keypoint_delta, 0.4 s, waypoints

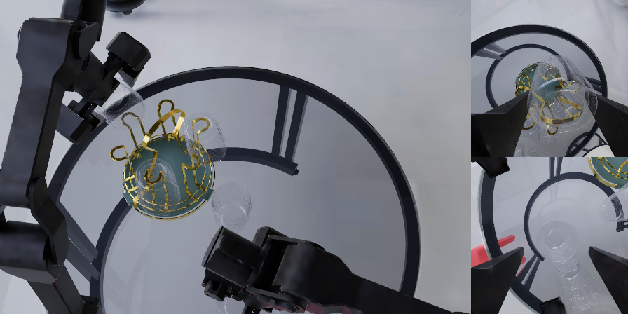R 10 804 180, -28 95 13, 39 0 92, 86. L -207 695 481, 8 95 30, 60 -28 75, 66. Camera 952, 0 88 47, 100 0 0

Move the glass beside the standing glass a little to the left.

R497546508500499498500501498 L511544524489519462498495479
